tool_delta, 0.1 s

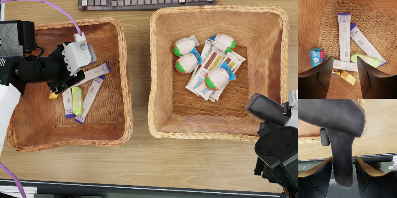R 179 619 -84, 3 92 40, 100 0 -10, 40. L -279 758 94, 46 88 15, 38 -4 -92, 43. Camera 855, -11 99 3, 99 11 0

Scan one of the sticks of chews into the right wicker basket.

R500500500500500500460 L475495542502481501499
